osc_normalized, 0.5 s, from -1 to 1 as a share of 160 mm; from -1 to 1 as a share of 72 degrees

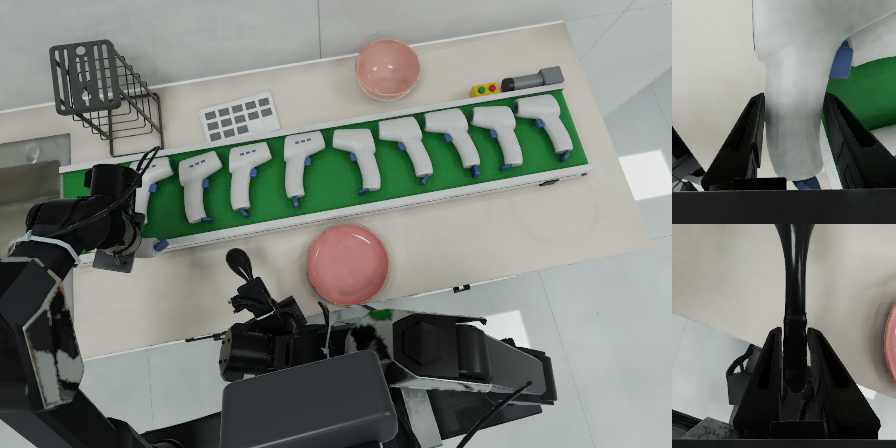R 214 83 97, 56 24 -79, 32 -95 -6, 15. L 375 302 123, 13 25 -96, 93 -36 3, 40. Camera 148 -30 855, 24 -6 -97, -22 -97 0

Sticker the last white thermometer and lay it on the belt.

[0.066, -0.776, -0.170, -0.012, 0.066, -0.396, 1.00, 0.301, 0.303, -0.028, 0.044, -0.031, -0.492, 1.00]
